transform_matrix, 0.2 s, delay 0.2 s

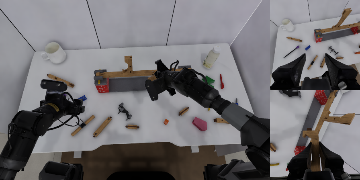R 362 -60 215, 55 24 -80, 67 44 59, 20. L 237 267 252, 61 -9 -79, -15 -99 0, 59. Camera -5 23 834, 44 2 -90, 1 -100 -2
right matrix: -0.496 0.671 0.551 0.362 0.864 0.444 0.237 -0.060 -0.086 0.594 -0.800 0.215; gripper: 0.020
left matrix: 0.778 -0.154 0.609 0.237 -0.123 -0.988 -0.094 0.267 0.616 -0.002 -0.787 0.252; gripper: 0.059

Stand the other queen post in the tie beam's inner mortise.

right matrix: -0.616 0.477 0.626 0.387 0.697 0.700 0.153 -0.069 -0.365 0.531 -0.765 0.212; gripper: 0.000
left matrix: 0.778 -0.154 0.609 0.237 -0.122 -0.988 -0.094 0.267 0.617 -0.002 -0.787 0.252; gripper: 0.060
